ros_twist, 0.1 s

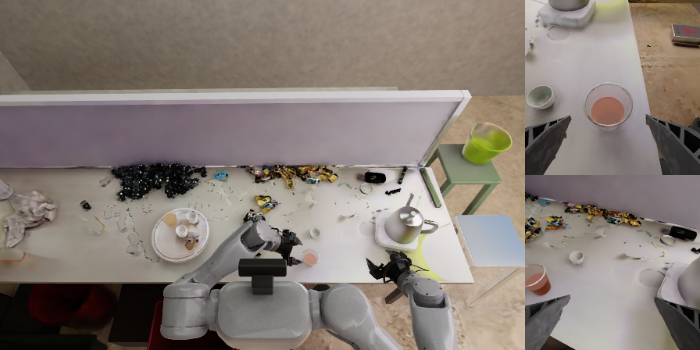R 249 -417 205, 76 27 -59, 35 -94 2, 82. L 292 -140 115, 0 -71 -71, -100 0 0, 73. Camera -171 -14 1333, 57 2 -82, 1 -100 -2

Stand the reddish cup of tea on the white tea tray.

right_twist: {linear: {x: 0.000, y: 0.000, z: 0.000}, angular: {x: 0.00, y: 0.00, z: 0.00}}
right_gripper: {position: 0.082}
left_twist: {linear: {x: -0.001, y: -0.002, z: -0.012}, angular: {x: 0.00, y: 0.00, z: 0.00}}
left_gripper: {position: 0.074}
